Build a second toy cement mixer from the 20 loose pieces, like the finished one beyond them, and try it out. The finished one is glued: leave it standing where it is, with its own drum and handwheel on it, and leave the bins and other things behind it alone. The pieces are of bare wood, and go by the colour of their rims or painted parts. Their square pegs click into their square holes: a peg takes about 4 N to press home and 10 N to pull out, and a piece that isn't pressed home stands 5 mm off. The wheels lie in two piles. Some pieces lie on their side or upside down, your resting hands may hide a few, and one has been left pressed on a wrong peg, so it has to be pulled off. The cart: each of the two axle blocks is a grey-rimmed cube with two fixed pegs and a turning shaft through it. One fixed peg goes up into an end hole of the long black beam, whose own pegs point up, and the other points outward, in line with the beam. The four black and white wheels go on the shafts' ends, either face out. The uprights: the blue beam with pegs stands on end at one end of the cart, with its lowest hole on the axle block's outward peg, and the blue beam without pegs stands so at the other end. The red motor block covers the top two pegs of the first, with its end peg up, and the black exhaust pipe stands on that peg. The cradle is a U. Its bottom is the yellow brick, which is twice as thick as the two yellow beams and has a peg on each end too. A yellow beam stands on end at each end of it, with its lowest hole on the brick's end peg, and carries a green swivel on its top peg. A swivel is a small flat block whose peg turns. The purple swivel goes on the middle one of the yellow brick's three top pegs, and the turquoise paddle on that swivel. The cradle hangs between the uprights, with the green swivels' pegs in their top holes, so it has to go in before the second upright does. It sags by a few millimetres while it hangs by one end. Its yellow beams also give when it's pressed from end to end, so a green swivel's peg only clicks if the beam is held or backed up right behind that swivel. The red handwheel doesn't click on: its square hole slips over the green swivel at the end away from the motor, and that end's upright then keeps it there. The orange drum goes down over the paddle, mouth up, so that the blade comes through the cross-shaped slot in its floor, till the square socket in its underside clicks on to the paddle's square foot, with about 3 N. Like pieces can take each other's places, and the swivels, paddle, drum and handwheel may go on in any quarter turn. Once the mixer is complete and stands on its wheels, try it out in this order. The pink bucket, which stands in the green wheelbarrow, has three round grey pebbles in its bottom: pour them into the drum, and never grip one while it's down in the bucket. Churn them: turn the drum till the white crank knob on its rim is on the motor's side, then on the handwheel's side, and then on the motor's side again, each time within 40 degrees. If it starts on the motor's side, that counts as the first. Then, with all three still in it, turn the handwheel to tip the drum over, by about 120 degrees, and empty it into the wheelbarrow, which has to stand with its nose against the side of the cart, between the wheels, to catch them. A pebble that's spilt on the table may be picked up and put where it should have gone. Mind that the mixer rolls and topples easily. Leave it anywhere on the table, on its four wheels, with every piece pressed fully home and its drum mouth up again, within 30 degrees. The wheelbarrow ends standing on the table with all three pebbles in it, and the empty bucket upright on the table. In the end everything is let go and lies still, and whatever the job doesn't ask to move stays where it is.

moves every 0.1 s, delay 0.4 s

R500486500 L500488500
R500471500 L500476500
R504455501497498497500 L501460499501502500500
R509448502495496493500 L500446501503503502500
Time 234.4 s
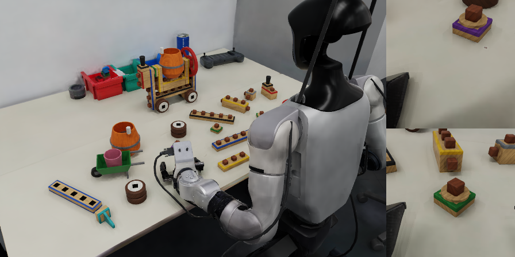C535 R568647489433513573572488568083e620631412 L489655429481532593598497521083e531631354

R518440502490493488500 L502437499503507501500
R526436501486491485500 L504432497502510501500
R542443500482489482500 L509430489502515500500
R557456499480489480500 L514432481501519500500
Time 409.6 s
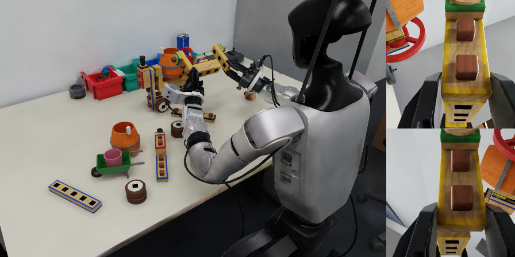C535 R526610503417462540480589541031e601627451 L500608480500460592524411461031e510626392

R499494499
R499493499
R499494499
R499494499
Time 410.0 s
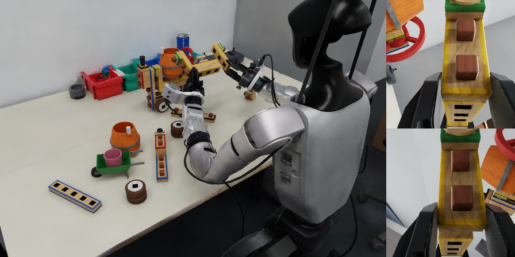C535 R526609503417463541480589541031e601627451 L500608480500460592524411461031e510626392

R495495496501498502490
R491495492500497502490
R489495491500497502490
R489494491e487506493
R491493492e486507492
R493492494
R497493497
R497493496
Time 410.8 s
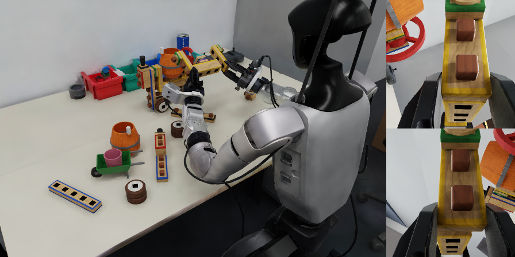C535 R523610501416463540479590539031e599627450 L500608480500460592524411461031e510626392

R497493496
R497493496
R497493496
R497493496
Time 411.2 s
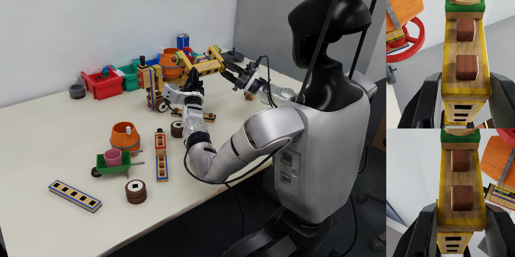C535 R522610500416463540479589539031e597629449 L500608480500460592524411461031e510626392

R497493496
R498493496
R498494496
R498495497
R498496497
R498496497
R498496497
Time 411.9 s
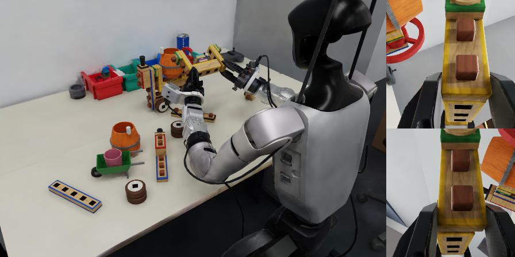C535 R522609500417462540479589540031e596629449 L499607479499460591524411461031e510626392

R498497497
R498497497
R499497498
R500498500
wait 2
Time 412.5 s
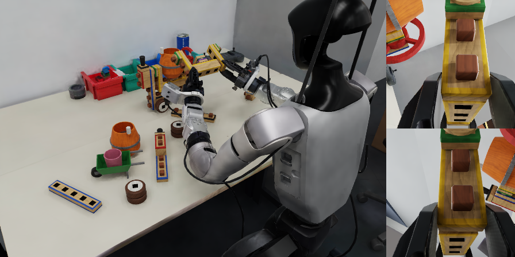C535 R522609500416462539478589540031e596629449 L500608480500460592524411461031e510626392

R499498498 L502500501500501500490
R497498497500499500490 L504500501
R496498495500498500490 L506500502500502500490
R494500493e492503494 L508501502e510506504
R493500491501497500490e490504493 L510501502500503500490e512507505
R493500490501496500490 L511501502500504500490
R493502490501495499490 L510502502499504501490
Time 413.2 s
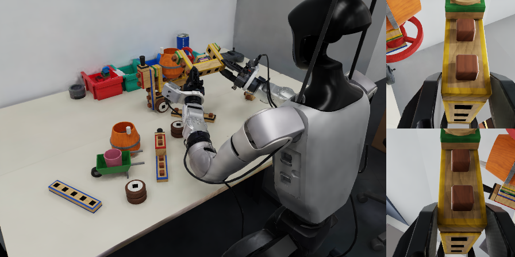C535 R521608500416461539478589540031e595629448 L500607480500460591524411461031e510626392

R494500493500496500490 L509502502499504500490
R494501493500497500490 L509502502499503500490
R495501493500497500490 L509502502499504500490
R496501493500497500490 L510502502499504500490
